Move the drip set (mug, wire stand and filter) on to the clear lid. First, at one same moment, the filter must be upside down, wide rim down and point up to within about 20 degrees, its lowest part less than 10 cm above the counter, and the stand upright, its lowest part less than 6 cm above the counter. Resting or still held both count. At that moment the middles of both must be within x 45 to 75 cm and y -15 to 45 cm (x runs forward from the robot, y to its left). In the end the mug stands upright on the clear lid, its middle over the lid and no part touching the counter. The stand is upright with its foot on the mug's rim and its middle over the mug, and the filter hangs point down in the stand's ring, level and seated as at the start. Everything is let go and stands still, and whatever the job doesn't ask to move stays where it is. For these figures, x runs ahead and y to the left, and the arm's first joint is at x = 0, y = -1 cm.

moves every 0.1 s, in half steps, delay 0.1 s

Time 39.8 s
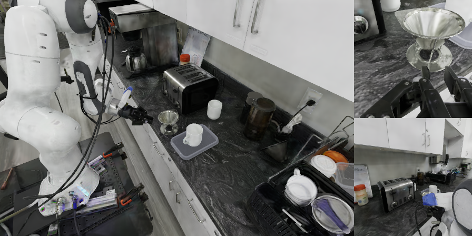C542 R465668433590543494493501400027e416528395

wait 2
R510502497
R515506494498502500500
R539516491
R559526488498504500500
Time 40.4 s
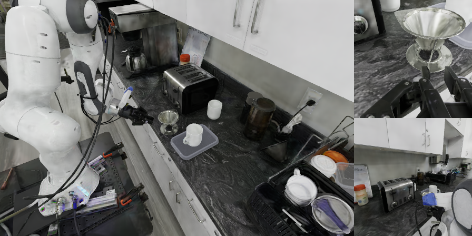C542 R466668432590542494493500400027e417528396

R575534488
R577542488
R559538492
R538532497
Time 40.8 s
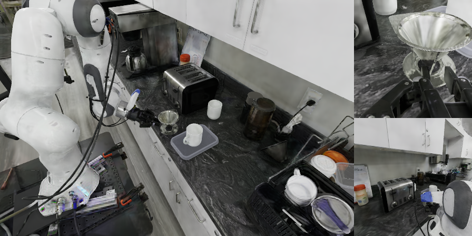C542 R477671431591541492492499400027e422531397

R516522500
R504514503
R498510502
R498508502
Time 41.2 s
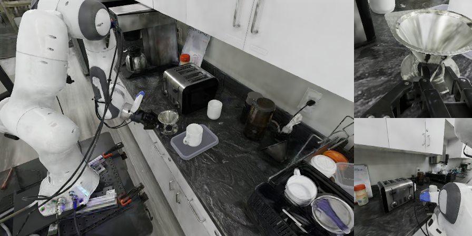C542 R480674430591541491491498400027e424533398

R498508502504500503472
R498508502504500503472
R500506500502500502475
R500502500502500502485
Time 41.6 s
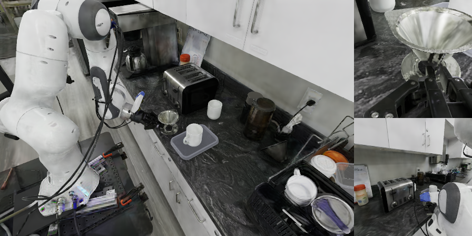C542 R480674430590542492491499400010e424533398

R498500500500500500494
hold
hold
hold
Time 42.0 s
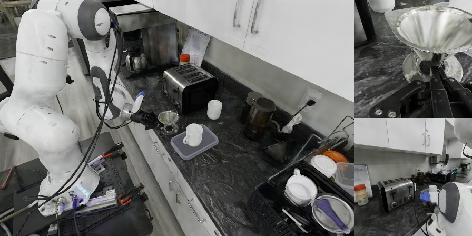C542 R481674430590542492491500400003e424533399

hold
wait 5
R498490498
R498480498
R498438498
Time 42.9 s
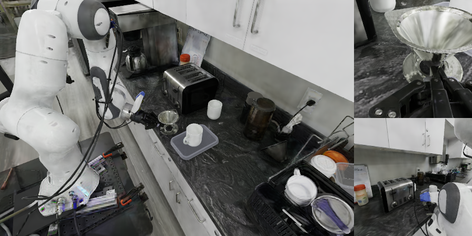C542 R480674431590542492491500400003e423532398

R500394498
R512346486
R523314473
R556320438
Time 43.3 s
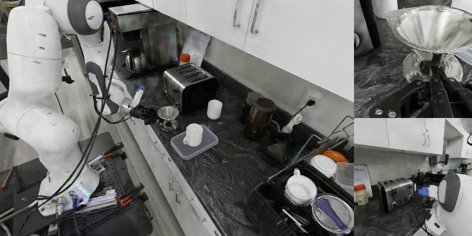C542 R481665432590543492491500400003e420527392

R584338406
R611386376
R624426368
R622466373
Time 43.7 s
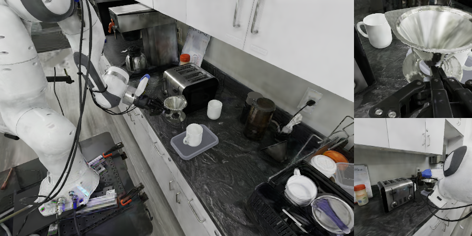C542 R492646423590544492490501400003e415515373

R615492382
R585508414
R559516444
R533512473
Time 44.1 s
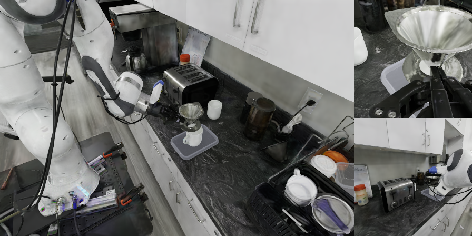C542 R508645406589544491490499400003e418513366

R519506493
R514498500
R516492502503498496497
R518488502503498494497
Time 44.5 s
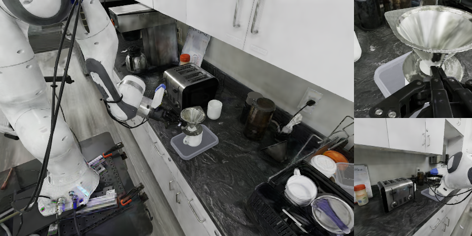C542 R509648404589545491491498400003e420514366

R518488502503498494497
R516490498
R512492496
R508494497
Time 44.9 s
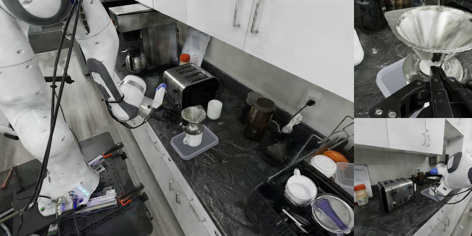C542 R510647404590543492492500400003e420514366

R504496499
hold
hold
hold
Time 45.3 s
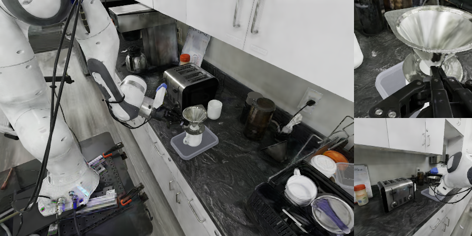C542 R511647404590542492491500400003e420514366

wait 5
R500502500
R500504502
R504510503
R509516505
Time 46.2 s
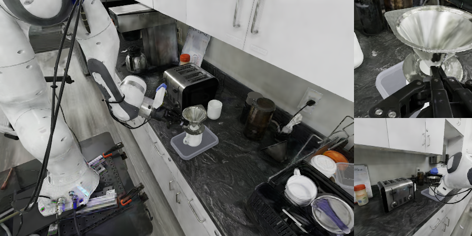C542 R511647404590542492492500400003e420514367

R513522508
R515526510
R513522508
R511518507
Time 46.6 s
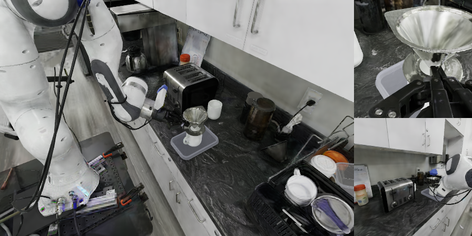C542 R512649405590542492491500400003e422516369

R507510505
R504504503
R503502504
hold
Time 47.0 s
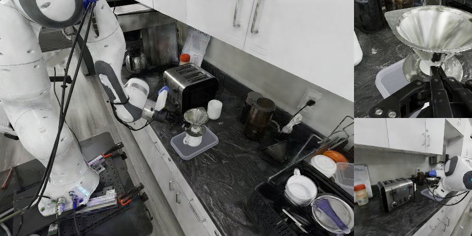C542 R513651405590542492491500400003e424517371

R502500502500500500523
R500500502500500500523
R500500500500500500522
R498502500500500502512
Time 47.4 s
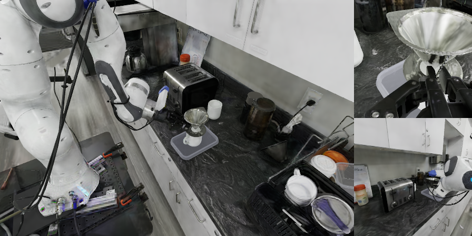C542 R514651406591542492491500400018e424517371

R498504498
R498504498
R498504498
R498504498
R498502498
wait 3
R492498499
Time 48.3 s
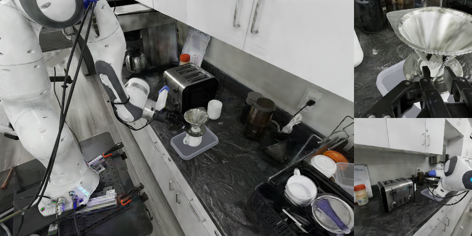C542 R513651406590542492491500400025e424517371

R486494500
R460480503
R436468504
R414448505500502498523
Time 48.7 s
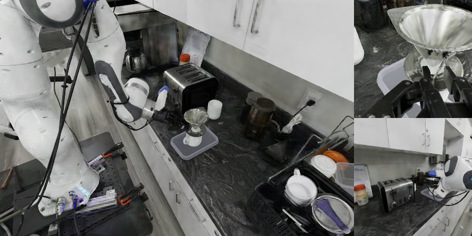C542 R512652406590543493492500400025e423516370

R402430503498502498523
R397406500497500496540
R397390496497500494531
R416400489497500494540
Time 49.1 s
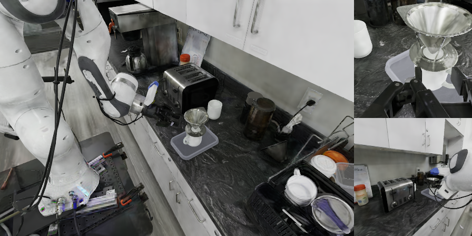C542 R499646409589545493492501400050e415513365

R435418484495500495533
R461444479496502497524
R477468479496502497515
R486482484496502499506
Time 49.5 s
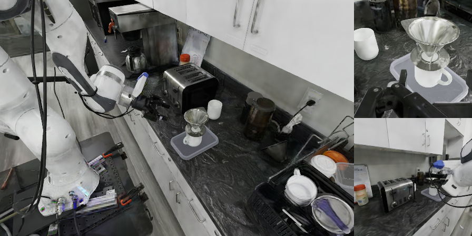C542 R491636409590543494492502400085e404510354

R488490487
R489490491
R491490491
R491490493
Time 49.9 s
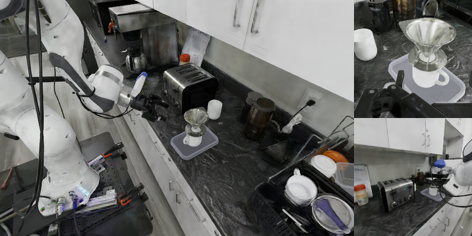C542 R491635408590543493492501400088e402509353

R493490495
R497492494
R501496496
hold
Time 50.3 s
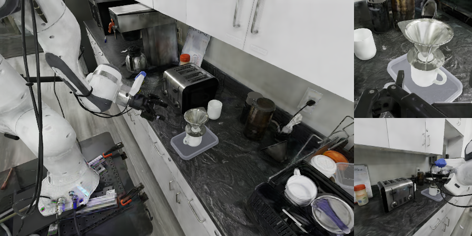C542 R489634408590543493492500400088e401509351

hold
hold
hold
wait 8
R501500504
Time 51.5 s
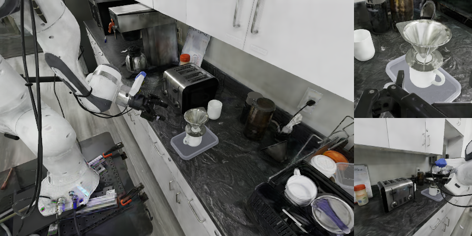C542 R490634407590542492491500400088e401509351

R501500504
R501498504
hold
hold
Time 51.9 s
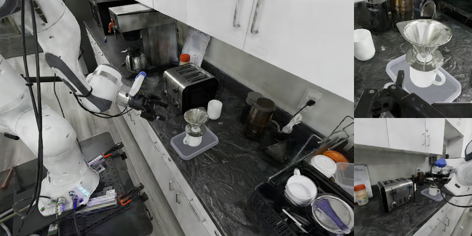C542 R489634407590542492492500400088e401509351

hold
hold
hold
hold
